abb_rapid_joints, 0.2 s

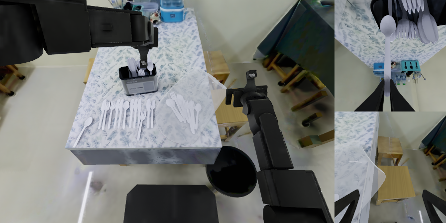R joints -7 10 0 -86 0 1 35, 615 -283 155, 85 -10 -52, -1 -98 17, 99. L joints 80 -16 -107 64 -68 -44 18, 770 110 263, 65 -2 -76, 3 100 0, 9. Torso joints 0. Base. Camera 218 25 652, 50 0 -86, 1 -100 0
T_ROB_R: MoveAbsJ [-6.8,9.7,-0.4,-86.2,0.3,1.0,34.8], vmax, fine, tool0;
T_ROB_R: g_MoveTo 99.4;
T_ROB_L: MoveAbsJ [79.6,-15.9,-106.8,64.3,-68.2,-44.1,18.2], vmax, fine, tool0;
T_ROB_L: g_MoveTo 8.5;
Set_torso [0.0];
Set_base [0.0,0.0,0.0];

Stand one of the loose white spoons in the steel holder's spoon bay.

T_ROB_L: MoveAbsJ [77.7,-15.2,-106.9,62.2,-68.6,-42.5,17.1], vmax, fine, tool0;
T_ROB_L: g_MoveTo 0.0;
